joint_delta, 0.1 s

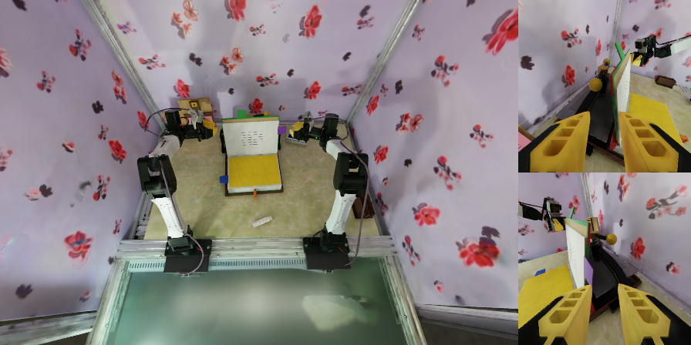R joints -3 117 82 12 -64 -17, 519 -185 210, 45 88 -17, 88 -47 -8, 32. L joints 6 117 91 -6 70 23, 509 200 239, 38 -91 -18, -90 -41 13, 35. Camera -167 -2 963, 50 -1 -86, -2 -100 0

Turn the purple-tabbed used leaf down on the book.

R511504487501505514501 L502502504509499501501
